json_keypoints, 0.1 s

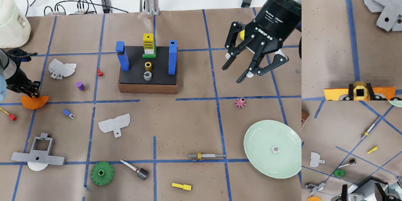R 455 -202 351, -35 42 -84, -80 -60 2, 43. L 578 475 34, 1 0 -100, -7 -100 0, 22. Camera 177 -28 802, 42 4 -91, -1 -100 -5
{"right": {"points": [496.4, -252.8, 451.0, 479.7, -182.9, 350.0, 429.8, -220.7, 351.5]}, "left": {"points": [577.1, 474.8, 154.1, 576.5, 453.8, 34.1, 579.3, 495.9, 34.2]}}

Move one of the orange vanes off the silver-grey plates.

{"right": {"points": [496.4, -252.8, 451.0, 479.9, -182.9, 349.9, 429.7, -220.8, 351.5]}, "left": {"points": [575.5, 475.0, 148.1, 574.8, 460.0, 28.1, 576.8, 489.8, 28.1]}}
